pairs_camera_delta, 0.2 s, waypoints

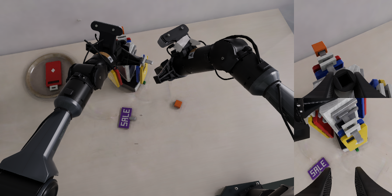R 46 -85 615, -53 2 85, 72 -51 47, 28. L -75 -163 663, 27 -52 81, 94 30 -12, 24. Camera 764, 0 -38 -92

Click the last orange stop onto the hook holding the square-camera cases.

R: position x=+5 y=+14 z=+21 rotation rx=-7.0 ry=+11.1 rz=+16.1 grip=+1 | L: position x=-1 y=+0 z=+0 rotation rx=+0.1 ry=+0.0 rz=+0.2 grip=-24
